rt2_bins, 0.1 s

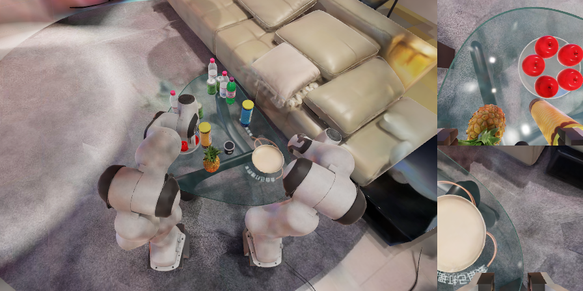R 333 -480 191, 8 11 -99, -48 -87 -13, 27. L 452 106 283, 2 2 -100, 100 4 2, 78. Camera -192 -14 1268, 51 -1 -86, -3 -100 0

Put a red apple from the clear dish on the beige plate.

0 126 126 133 125 129 128 170 130 131 122 128 128 127 1
